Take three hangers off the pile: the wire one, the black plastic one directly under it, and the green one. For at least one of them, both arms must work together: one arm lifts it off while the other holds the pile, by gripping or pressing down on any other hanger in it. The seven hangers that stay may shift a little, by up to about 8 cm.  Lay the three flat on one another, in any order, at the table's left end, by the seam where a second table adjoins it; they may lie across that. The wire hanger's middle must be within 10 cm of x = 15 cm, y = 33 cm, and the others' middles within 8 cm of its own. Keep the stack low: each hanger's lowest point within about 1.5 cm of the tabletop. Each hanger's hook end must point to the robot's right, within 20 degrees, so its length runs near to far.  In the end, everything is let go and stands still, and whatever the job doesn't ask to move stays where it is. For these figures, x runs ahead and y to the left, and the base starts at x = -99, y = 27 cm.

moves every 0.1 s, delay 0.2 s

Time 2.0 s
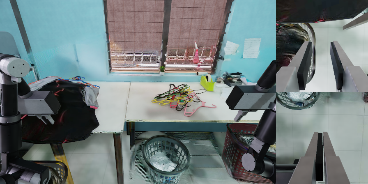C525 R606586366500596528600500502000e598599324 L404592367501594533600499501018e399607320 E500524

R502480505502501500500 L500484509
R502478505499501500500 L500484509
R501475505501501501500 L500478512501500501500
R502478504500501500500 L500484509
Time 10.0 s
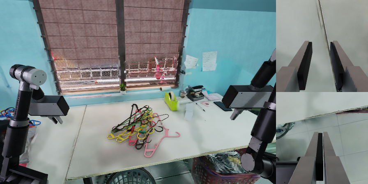C524 R606588372500597526600500501000e598599325 L405602381500594535600500501018e397612319 E500524

B517492493
B517492493
B517492492
B517492492
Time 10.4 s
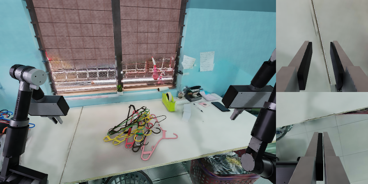C525 R605587371500597526600500501000e596597323 L403600380500594535600500500018e395611318 E500524

B517492492
B517491492
B517491492
B518491492
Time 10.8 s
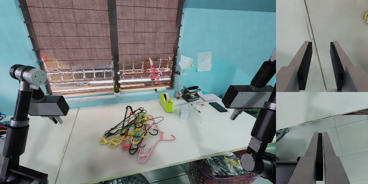C525 R606589369500597526600500501000e597600322 L404603378500594535600500501018e397613317 E500524

B518492493
B518492493
B518492492
B517492492
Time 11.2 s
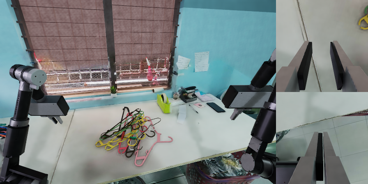C524 R604585370500597526600500500000e595596323 L402599380500594535600500500018e395609319 E500524

B517492492
B517492492
B517491492
B518491493
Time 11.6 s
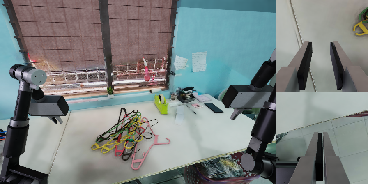C524 R611585373500597526600500501000e603596326 L410599381500594535600500501018e403609319 E500524

B518491493
B518492492
B518492492
B517492492
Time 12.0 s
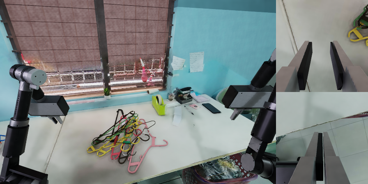C525 R607587374500597526600500502000e599598327 L406601381499594535600500502018e399611319 E500524

B517492492
B517492493
B517492492
B518492492
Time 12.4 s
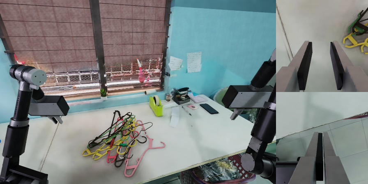C525 R606591366500597526600500500000e597602318 L404605375500594535600500500018e397615314 E500524

B518491492
B518491492
B518491492
B517492492
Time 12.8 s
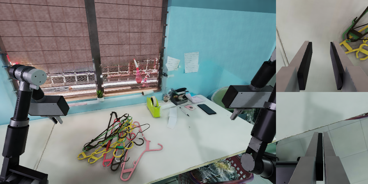C524 R609586374500597526600500501000e601597327 L408600383500594535600500500018e400610321 E500524

B517492492
B517492493
B517492493
B518492493
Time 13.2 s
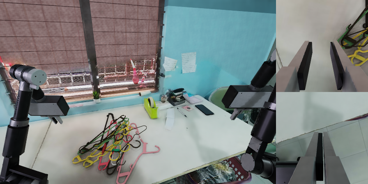C524 R608587373500597526600500502000e600598326 L406600380499594535600500502018e400611318 E500524

B518492492
B513494494
B509496496
B504497498
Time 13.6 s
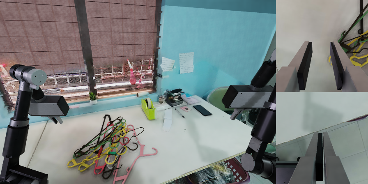C525 R609586371500597526600500500000e600596323 L407599381500594535600500500018e399610318 E500524

hold
hold
hold
E664598
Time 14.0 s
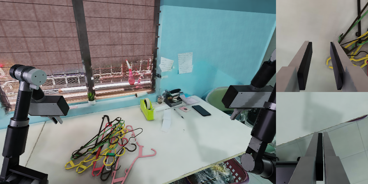C524 R607588373500597526600500501000e598599326 L405601381500594535600500501018e398612320 E503527

E664598
E618551
E548510
E509501
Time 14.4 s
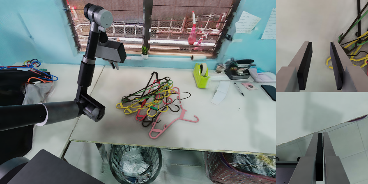C543 R655582317510597524592500461000e628593277 L473596404514594532592500461018e442606351 E526542

hold
hold
L505499501501503500500e500498501
L519498503503509500500e499496503
L537498503505516501500e499493505
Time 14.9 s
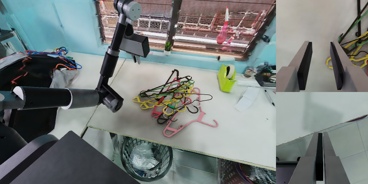C545 R663586287514597522584500446000e630597252 L499600404519594529584500445018e459610357 E533544

L553500501507522501500e499491506
L566504496508527501500e499489508
L574510488507531501500e499488509
L576517480506533501500e499486509
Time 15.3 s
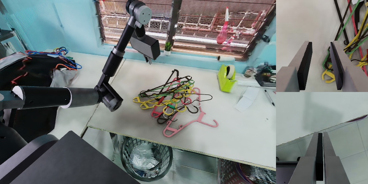C545 R663586287514597522584500446000e630597252 L523601404529591530560507420018e459607359 E533544

L573524473505532501500e499486509
L566530468504530501500e499486508
L557534467502527501500e499486508
L547537468500523500500e499487507
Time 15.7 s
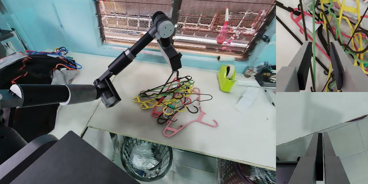C545 R663586287514597522584500446000e630597252 L552609395541589521520514403018e458603363 E533544

L536535473500518500500e499490506
L525530479499514500500e500491504
L517523484499510500500e499494503
L508513492500505500500e499496502
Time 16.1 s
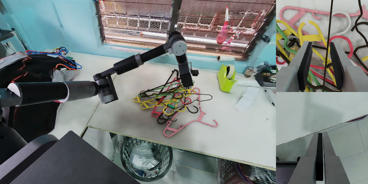C545 R663586287514597522584500446000e630597252 L573625380547588505485514402018e458598365 E533544

L502504497e499498501
hold
hold
hold
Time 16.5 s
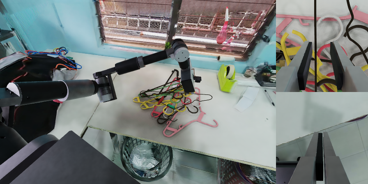C545 R663586287514597522584500446000e630598252 L575629378547588503481514403018e458596366 E533544

hold
R500501503500500499500e499501500
R501505513500500495500e497506499
R500510526501500490500e494513497
R496515539502499486500e492519496
R488520551503497484500e489523495
R477527562505495484500e487526493
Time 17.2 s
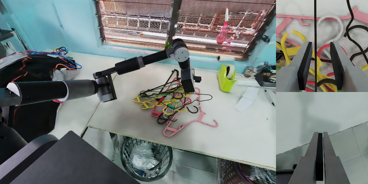C545 R664589295525594523583492445000e628601251 L575629378547588503481514403018e458596366 E533544

R462535568507492486500e486529491
R444544570509490489500e485530489
R428552567510488494500e485529487
R415560558509486499500e485528487
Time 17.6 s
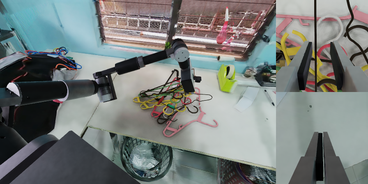C545 R648603328543581539585478452000e622614247 L575629378547588503481514403018e458596366 E533544

R407565545508486503500e486526486
R405566531506487507500e487523486
R411561518504488509500e488520487
R423552508502490509500e490516489
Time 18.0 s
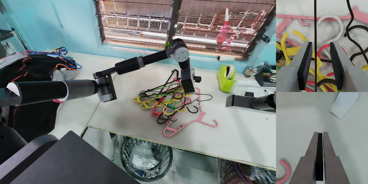C545 R614626348532576557593486465000e617625242 L575629378547588503481514403018e458596366 E533544

R441540501501493507500e493511492
R466523498500496504500e496506495
R488508498e498502498
hold
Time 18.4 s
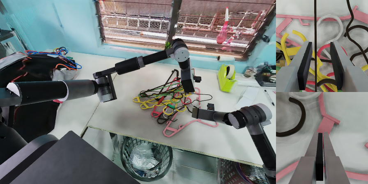C545 R584647352515577562597499477000e613631238 L575629378547588503481514403018e458596366 E533544

hold
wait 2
R501500500 L501500501
R501501500 L502500502
R502502500 L501501502
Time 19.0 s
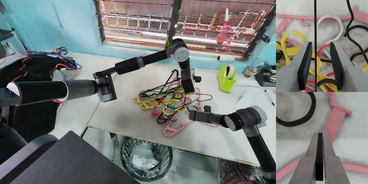C545 R582648352514577562598499478000e613632237 L575629378547588503481514403018e458596366 E533544

R502502500 L501500502e504506495
R501501500501501500500e493505497 L502500502e505507494
R501501501e492506497 L503501500
R501502500 L501501501
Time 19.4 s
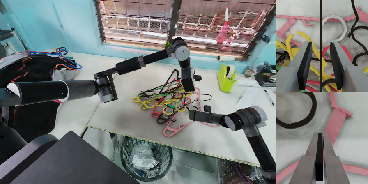C545 R583648352515577563598499478000e612632237 L575628379547588504481515403018e459597365 E533544

L501501502
R501501500 L501501502
R501502500 L501500502
R501502500 L501501501
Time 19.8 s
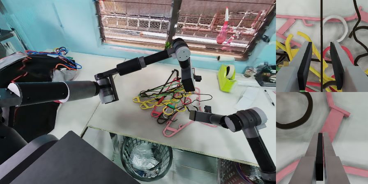C545 R583649352515576563597500477000e611633236 L576629380547588504481514403018e459597365 E533544

R501502500 L501502500
R500502500e494504498 L501502500e503506496
R500502500e494504498 L501502501e503506496
R500502500 L501502500
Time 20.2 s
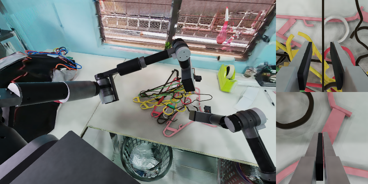C545 R584650352515576563597499477000e611634236 L576629381547588504481515403018e460598364 E533544

R500502500
R500502500 L500502500
R500502500 L501502500
R500503499
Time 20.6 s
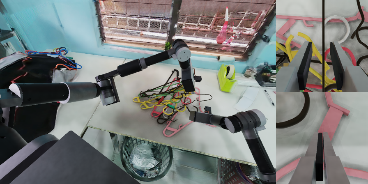C545 R584650352515576563597500477000e610635235 L576630380547588504481514403018e460599363 E533544

R501502499
R500500500
R500500500
hold
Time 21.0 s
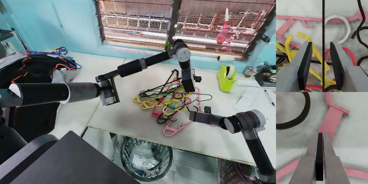C545 R584650353515576564597500477000e610635235 L577631381547588504481514403018e460599363 E533544

hold
L500504499
L501509498
L501511499
L501512501
L502510501
L501508500
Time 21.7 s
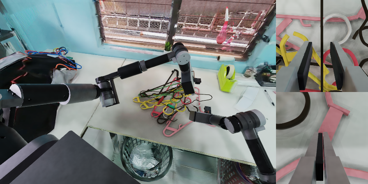C545 R584650353515576564597500477000e610635235 L577634380547588504481514403018e460601363 E533544

L500503500500500500482
L500501500500500500482
hold
hold
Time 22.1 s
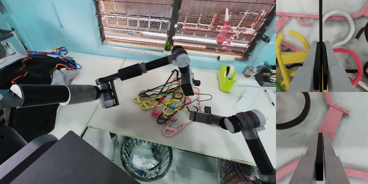C545 R584650353515576564597500477000e610635235 L577637381547588504481514403002e460602362 E533544

hold
L500491500
L500483500
L496470503
L492458505
L481456512
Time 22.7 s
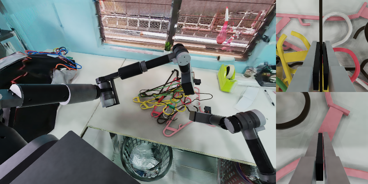C545 R584650353515576564597500477000e610635235 L577633380547588503480514403003e460600363 E533544

L470457519
L481476513
L496493504e500502499
Le503504497
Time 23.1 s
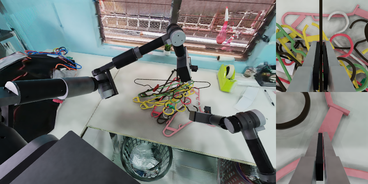C545 R583650353515576564597500477000e609635235 L568616385547588503481514403003e457593367 E533544

hold
hold
hold
L495503506499498500498e496500502
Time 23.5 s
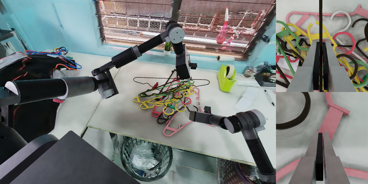C545 R583650353515576564597500477000e609635235 L568615386547588504481514403003e455593368 E533544

L482511522497491501498e483501507
L464522541496483502498e467501513
L444531557495476503498e450500516
L424536569493470504498e438497517
L407538576493466504498e428493515
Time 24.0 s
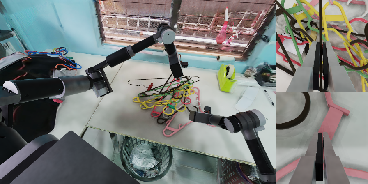C545 R583650353515576564597500477000e609635235 L554623402544589509505508400003e442593372 E533544

L393537576493463504498e421489511
L380533572494461504498e417483505
L372525566496460503498e417478498
L370518556497461503498e421474492
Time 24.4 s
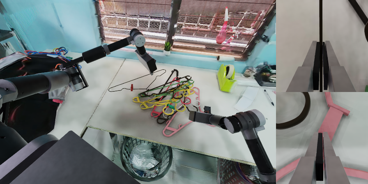C545 R583650353515576564597500477000e609635235 L510638434532593520557498418003e410589376 E533544

L375511545498464502498e430471487
L387504535500468501498e440471485
L404499525501473501498e452473485
L428497515501480501498e467478487
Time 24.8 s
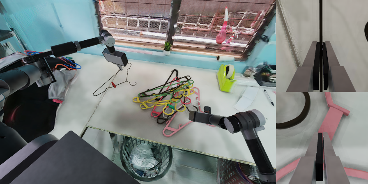C545 R583650353515576564597500478000e609635235 L464644453518594530589497455003e383580374 E533544

L458497508500489501498e482487492
L485498503500497501498e494495498
L497499500
hold
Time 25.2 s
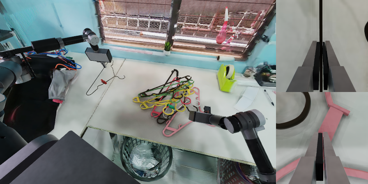C545 R583650353515576564597500478000e609635235 L438643459509594534598498479003e370572369 E533544

hold
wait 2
L501505500
L501512501
L500514500
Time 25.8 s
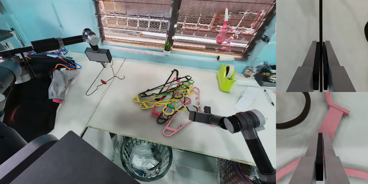C545 R583650353515576564597500478000e609635235 L438643459509594534598498479003e370572369 E533544

L500514500
L500514500500499500498
L500512500e502511499
L500509500e502510499
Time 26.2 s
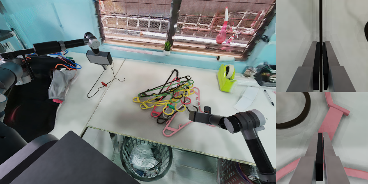C545 R583650353515576564597500478000e609635235 L438649459509594534598498479003e370574369 E533544

L501508499
L500504499499500500515
L499501500499500500515
L500499501500500499505
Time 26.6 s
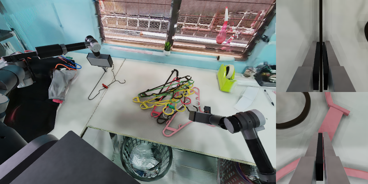C545 R583650353515576564597500478000e609635235 L439652459510594534598497479013e371577369 E533544

hold
hold
hold
L500489500
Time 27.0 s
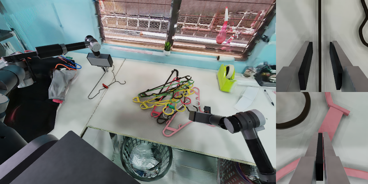C545 R583650353515576564597500478000e609635235 L439652459510594533598497479017e371576369 E533544

L500478499
L507468499
L514462498
L526461496
L535463494
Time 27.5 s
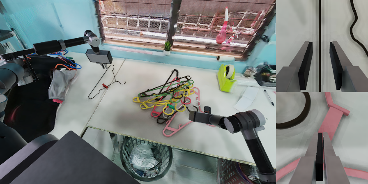C545 R583650353515576564597500478000e609635235 L440644458509594533598498480017e372574369 E533544

L522478497
L506494500
hold
hold
